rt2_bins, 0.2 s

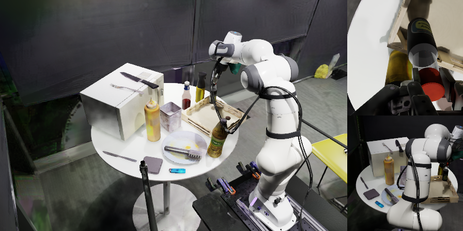R 680 -180 194, 19 14 -97, -59 80 0, 29. Camera -372 732 1031, 67 -39 -63, -50 -86 0

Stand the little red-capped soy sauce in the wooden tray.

0 128 128 117 128 128 128 255
